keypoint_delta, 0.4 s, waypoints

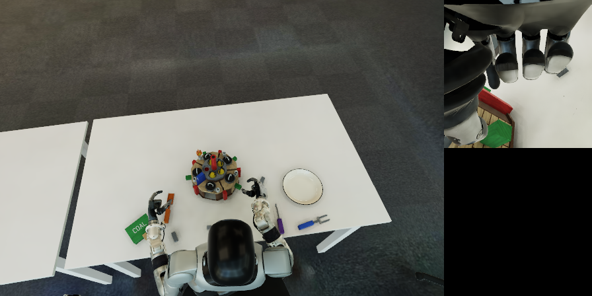R 86 1039 490, -70 58 42, -52 -2 -85, 40, tips -14 -71 137, -15 -123 135, 2 -82 86, 16 -84 82, 28 -86 76. L -259 1005 426, 68 -15 72, -72 5 69, 50, tips 13 66 138, 10 129 135, 17 82 84, 30 83 78, 44 87 71. Camera 1121, -2 83 56, 100 2 0

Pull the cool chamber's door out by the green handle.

R471504519517530479524530486t500501500 L500500500504500497497500504t500500500i500500500
